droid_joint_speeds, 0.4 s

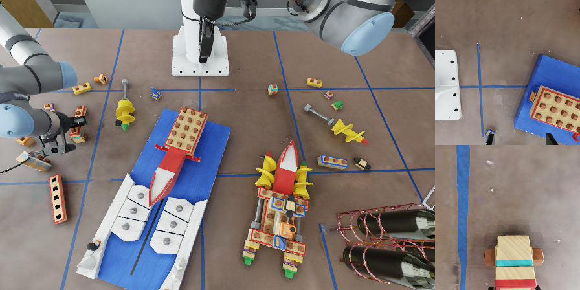R joints 48 -76 93 -107 136 20, 381 -469 34, -50 -10 -86, 19 -98 0, 50. L joints -27 -143 -118 -60 -110 198, 322 12 307, 0 -14 -99, 100 -2 0, 67. Camera 795 8 705, -42 7 -91, 6 100 5

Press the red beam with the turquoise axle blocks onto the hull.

[0.00, 0.00, 0.00, 0.00, 0.00, 0.00, 1.00, 0.06, 0.10, 0.11, -0.23, 0.05, -0.06, 0.45]
